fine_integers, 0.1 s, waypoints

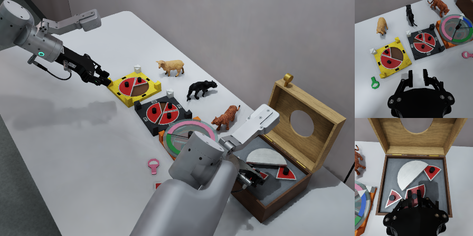R 616 -223 71, 70 8 -71, 11 -99 0, 12. L 471 184 135, 67 -24 -71, -34 -94 0, 23. Camera 203 -529 717, 41 58 -70, 82 -57 0
61630,-22255,7059,-28570,-1537,-11811,1166,47135,18409,13535,27455,-4772,11396,2317

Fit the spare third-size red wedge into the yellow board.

61556,-23049,7668,-28624,-1573,-11769,0,47131,18418,13538,27457,-4759,11396,2468
